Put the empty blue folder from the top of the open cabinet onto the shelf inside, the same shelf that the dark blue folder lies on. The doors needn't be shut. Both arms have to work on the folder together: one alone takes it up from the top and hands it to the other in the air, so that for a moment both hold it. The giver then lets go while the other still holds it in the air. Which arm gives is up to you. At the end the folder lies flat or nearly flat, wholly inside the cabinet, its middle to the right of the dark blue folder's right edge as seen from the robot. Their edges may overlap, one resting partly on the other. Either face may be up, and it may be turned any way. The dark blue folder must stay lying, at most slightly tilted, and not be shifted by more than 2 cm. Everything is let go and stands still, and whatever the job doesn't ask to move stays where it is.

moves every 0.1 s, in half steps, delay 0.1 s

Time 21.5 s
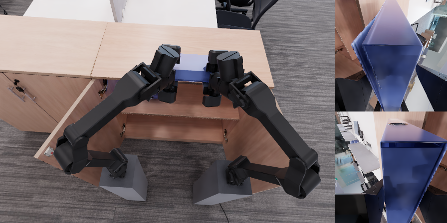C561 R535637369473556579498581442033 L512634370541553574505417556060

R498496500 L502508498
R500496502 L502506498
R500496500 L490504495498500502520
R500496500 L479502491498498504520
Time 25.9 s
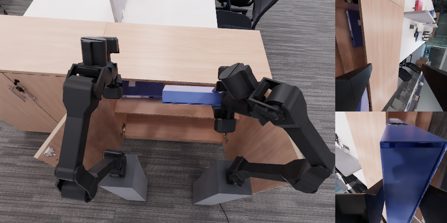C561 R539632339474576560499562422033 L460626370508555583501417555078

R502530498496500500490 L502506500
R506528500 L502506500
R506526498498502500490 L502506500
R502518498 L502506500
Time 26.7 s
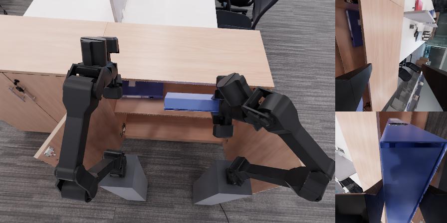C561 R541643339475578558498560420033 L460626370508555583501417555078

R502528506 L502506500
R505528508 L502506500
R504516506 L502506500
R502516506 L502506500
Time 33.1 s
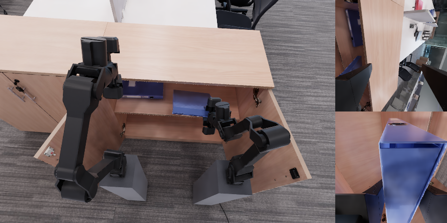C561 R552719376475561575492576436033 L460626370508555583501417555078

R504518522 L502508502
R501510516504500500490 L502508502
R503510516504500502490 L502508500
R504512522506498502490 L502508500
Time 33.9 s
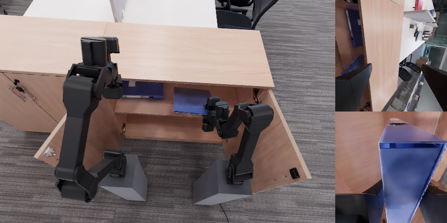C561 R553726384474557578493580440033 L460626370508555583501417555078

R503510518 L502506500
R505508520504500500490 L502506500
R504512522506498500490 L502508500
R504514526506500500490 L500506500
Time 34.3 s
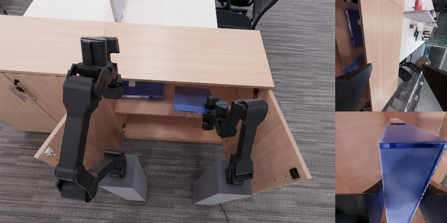C561 R554730387474555579493581442033 L460626370508555583501417555078

R504516526506500500490 L502508500
R506516524 L502504500
R504516524506500500490 L502506500
R501508520 L500506500
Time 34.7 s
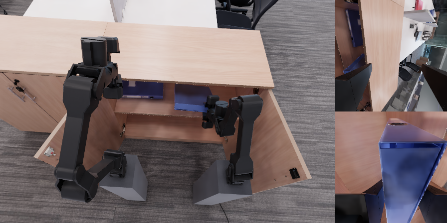C561 R555733392474553581494583444033 L460626370508555583501417555078

R503512518504498500490 L500506500
R506514522504500500490 L502508500
R504514526506500498490 L504508500
R504512528506500498490 L502508502
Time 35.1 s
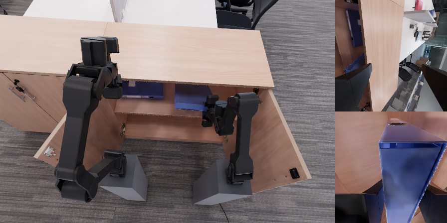C561 R556737395474551582494584446033 L460626370508555583501417555078

R504514526506498500490 L502506500
R506516526 L502508500
R501510518 L502506500
R503510518504500498490 L500508500
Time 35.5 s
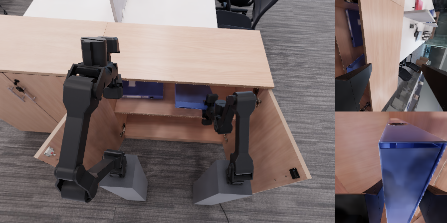C561 R557740400474549583495585448033 L460626370508555583501417555078

R503514520506500498490 L502506500
R504512528506500500490 L502506502
R506514526506500500490 L504506500
R504514526 L502508500
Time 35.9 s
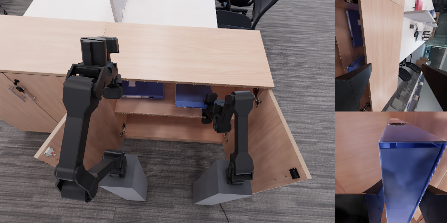C561 R557743404474547584495587450033 L460626370508555583501417555078

R504516526504500500490 L500506500
R503508520 L502508500
R503510518504500500490 L502506500
R503514520504498498490 L504508500
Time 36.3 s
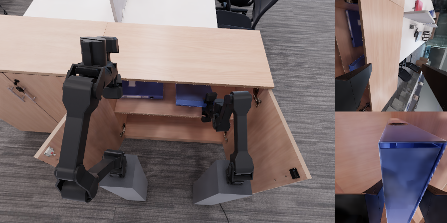C561 R558746408474545585496588452033 L460626370508555583501417555078

R504516526506500498490 L504506500
R504514526 L502508500
R504516522504500500490 L502506500
R502512522 L502508500
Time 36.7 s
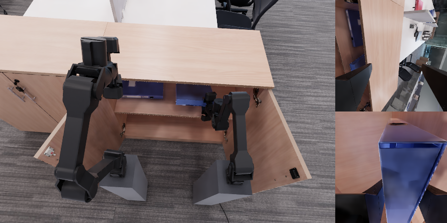C561 R559750412474544586497589454033 L460626370508555583501417555078

R501512518 L502508500
R501510518504500500490 L502508502
R501510516 L502504500
R499510512 L502508500
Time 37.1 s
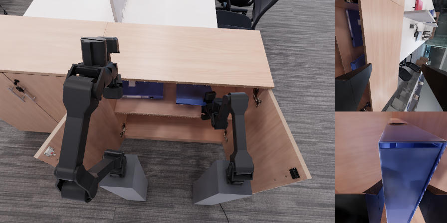C561 R559753415474542587497589455033 L460626370508555583501417555078

R501506512 L502506502
R501506510 L502506502
R499504512504498500490 L502506500
R501506510 L502506500
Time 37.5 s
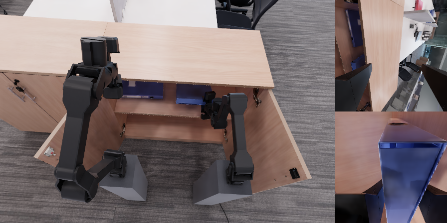C561 R559755417474542587497590456033 L460626370508555583501417555078

R501506508 L502506500
R501502508 L500508502
R500504504 L500506500
R501504508 L502506500
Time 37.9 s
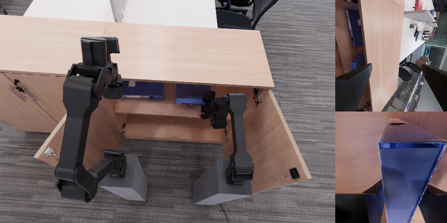C561 R560756418473541587498590457033 L460626370508555583501417555078

R498504506 L504506500
R501502508 L502506500
R500504506 L502506500
R500506504 L502506500
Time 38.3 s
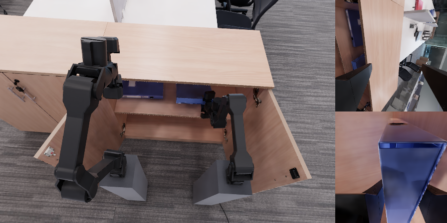C561 R560757420473540588498591458033 L460626370508555583501417555078

R500506506 L502506500
R500506506502500500490 L502506500
R502508504 L502506502
R498504504 L502508502
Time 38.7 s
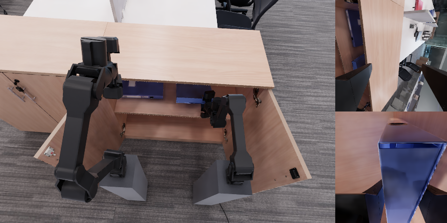C561 R560758421473539588498591459033 L460626370508555583501417555078

R502504500 L504508500
L502506500
L502508500
R500504498 L502508500
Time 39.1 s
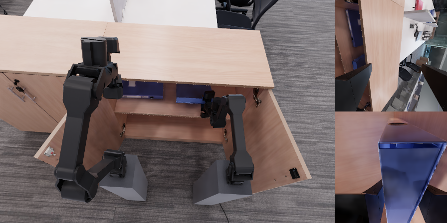C561 R560758422473539588498591459033 L460626370508555583501417555078

L502506500
L502506502
L502506500
L502508500
L502508502
L502508502
L502506500
L504508500
L502506500
L502506500
L502506500
L502508500
L502506500
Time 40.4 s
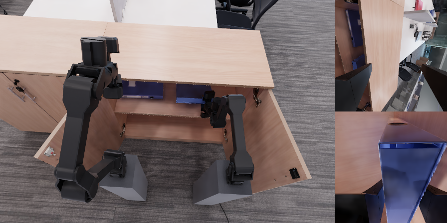C561 R560758422473539588498591459033 L460626370508555583501417555078

L502506500
R500500500500500500518 L502508502
R500502498500500500518 L502506502
R500500500500500500517 L500504500
L500506500
R500492504 L502508502
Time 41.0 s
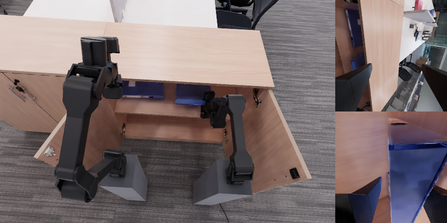C561 R560759421473540588498591458050 L460626370508555583501417555078

R500496502 L502508502
L502506500
R500496502 L504506498
R498508502500500500531 L502506500
R500520506498500500531 L500508502
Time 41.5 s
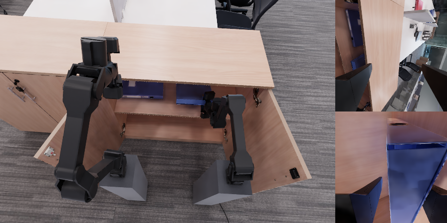C561 R560759421473540588498591458056 L460626370508555583501417555078

R498526504496500500517 L502508502
R498518504 L502506500
R500518506496500500500 L502506500
R498520506494500500500 L502506500
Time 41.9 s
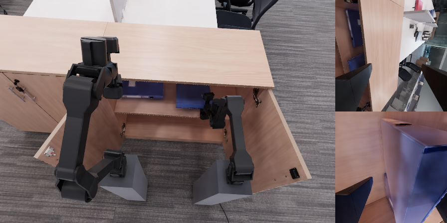C561 R560764421473543586497589455080 L460626370508555583501417555078

R499522508494500500500 L502508500
R500526506492500501500 L502506500
R501526508492500501500 L502508500
R499524508494500500500 L502508502
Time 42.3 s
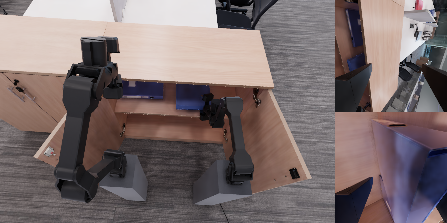C561 R560770421473548584497586450080 L460626370508555583501417555078

R498526506494500500500 L502508500
R500528506492500501500 L502508500
R500528504492498501500 L502508502
R500526506494500500500 L502506500
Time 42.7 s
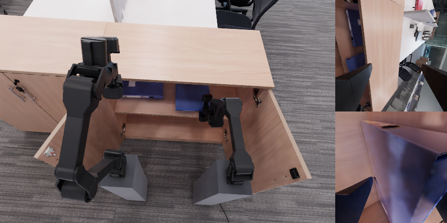C561 R560776422473552581497583445080 L460626370508555583501417555078

R500512494 L502506500
R503502480 L504508500
R501496486 L502506500
R505496486 L502506500
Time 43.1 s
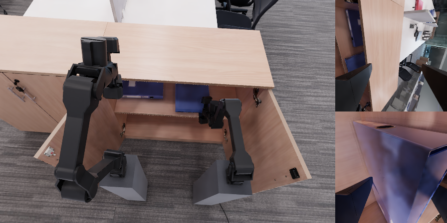C561 R560779419473555579496582443080 L460626370508555583501417555078

R507494479 L500506500
R503496486 L502506500
R501496486 L502504500
R503492480 L502504500
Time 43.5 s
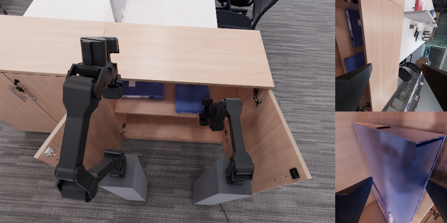C561 R561779416473554580496582443080 L460626370508555583501417555078

R503494486 L502506502
R503496484 L502508502
R503490484 L502508502
R501492486 L502508500
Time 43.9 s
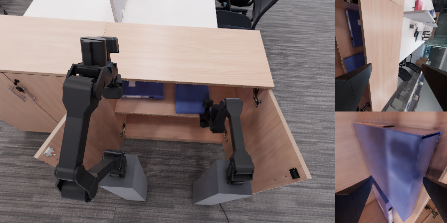C561 R561778412473554580496582443080 L460626370508555583501417555078

R503494486 L502506500
R503488486 L504506500
R501490480 L502508502
R503490484 L502508502
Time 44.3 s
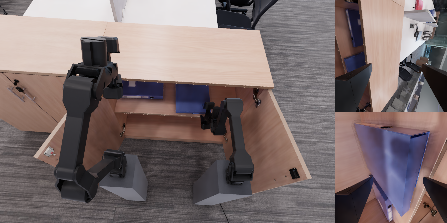C561 R562777408473554580496582443080 L460626370508555583501417555078

R501492486 L500508502
R501492490 L502508500
R501494492 L502506500
R499492492 L502508500
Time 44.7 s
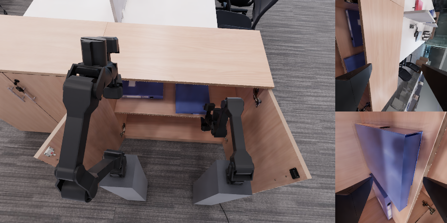C561 R562776405473554580496582443080 L460626370508555583501417555078

R500490494 L504506500
R500490494 L502506500
R499494492 L502506500
R502494494 L502504500
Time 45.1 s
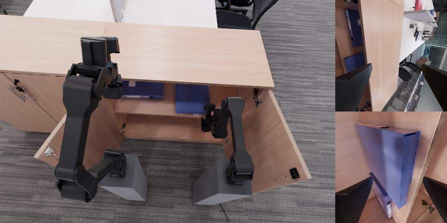C561 R563775404473554580496582443080 L460626370508555583501417555078

R500494494 L502506500
R500492496 L502506500
R502494496 L502506502
R502496494 L502506500
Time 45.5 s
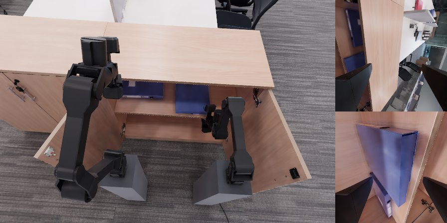C561 R563774402473554580496582443080 L460626370508555583501417555078

R502494494 L502506500
R500492496 L502506500
R500494494 L502510502
R500492496 L500506500
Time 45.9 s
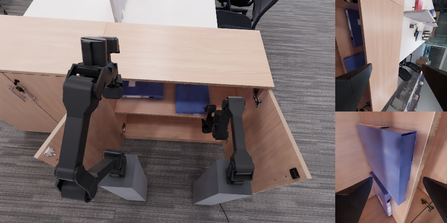C561 R563774401473554580496582443080 L460626370508555583501417555078

R500494494 L500508502
R502496496 L502506502
L502506500
R500496502 L502504500
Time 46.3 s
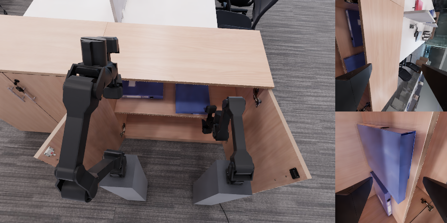C561 R563773400473554580496582443080 L460626370508555583501417555078

L502506500
L502508500
R498496502 L502508500
L502508502
L502506500
L502506500
L500508502
L502508502
L502506500
R500498504 L504504500
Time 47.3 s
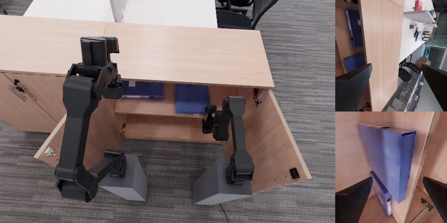C561 R563773400473554580496582443080 L460626370508555583501417555078

L502508500
L502506500
L500504500
L502506500
L502506500
L502508500
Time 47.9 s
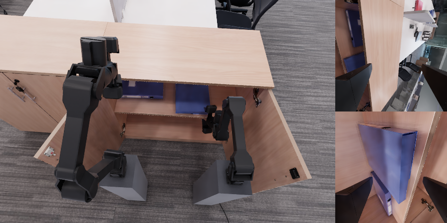C561 R563772400473553580496583444080 L460626370508555583501417555078

L502508500
L504508502
L502508500
L500506500
L502506500
L502504500
L502504500
L500506500
L502508502
L502506502
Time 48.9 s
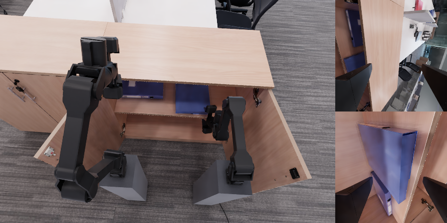C561 R563772400473553580496582444080 L460626370508555583501417555078

L502506500
L500508502
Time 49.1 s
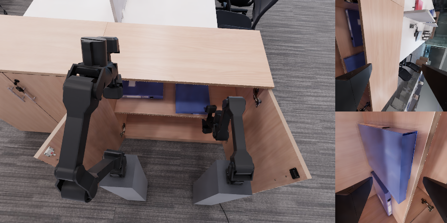C561 R563772400473553580496582444080 L460626370508555583501417555078

done
